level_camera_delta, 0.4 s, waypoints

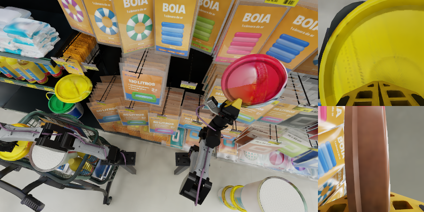R 323 498 309, 31 -89 33, -43 -44 -79, 21. L -767 823 215, -51 86 3, 9 2 100, 0. Camera 1838, 2 87 49, 100 -2 0

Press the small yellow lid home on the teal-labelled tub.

R367439523487452441479 L516524508501501495500
